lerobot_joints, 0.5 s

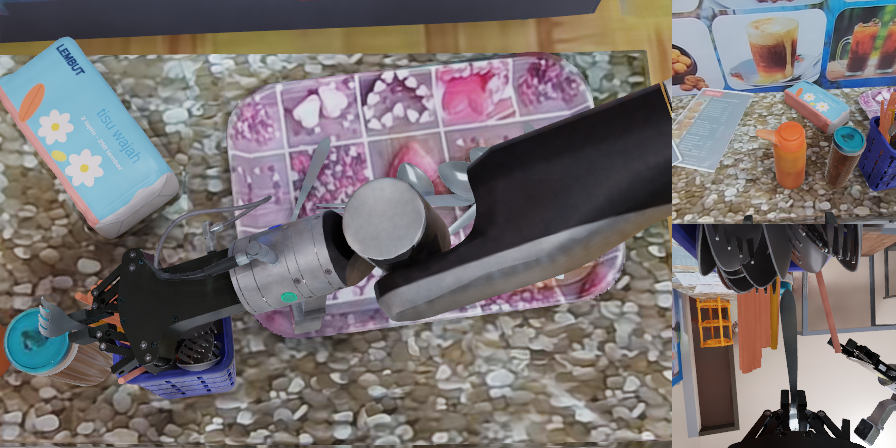R joints 108 23 -118 -110 -78 7 -2, 342 197 280, 12 94 -32, -99 14 6, 7. L joints 79 35 -84 -126 -56 30 -49, 259 442 258, 76 -28 -58, -36 -93 -2, 69. Camera 178 53 959, 25 -9 -97, -35 -94 0
{"right_j1.pos": 108.2, "right_j2.pos": 23.4, "right_j3.pos": -118.3, "right_j4.pos": -109.7, "right_j5.pos": -78.2, "right_j6.pos": 6.6, "right_j7.pos": -1.5, "right_grip.pos": 10, "left_j1.pos": 78.8, "left_j2.pos": 35.1, "left_j3.pos": -84.4, "left_j4.pos": -126.0, "left_j5.pos": -56.4, "left_j6.pos": 30.2, "left_j7.pos": -49.1, "left_grip.pos": 100}

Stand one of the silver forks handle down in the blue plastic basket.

{"right_j1.pos": 109.8, "right_j2.pos": 20.2, "right_j3.pos": -117.7, "right_j4.pos": -112.7, "right_j5.pos": -72.3, "right_j6.pos": 2.4, "right_j7.pos": 8.6, "right_grip.pos": 5, "left_j1.pos": 78.8, "left_j2.pos": 35.1, "left_j3.pos": -84.4, "left_j4.pos": -126.0, "left_j5.pos": -56.4, "left_j6.pos": 30.2, "left_j7.pos": -49.1, "left_grip.pos": 100}
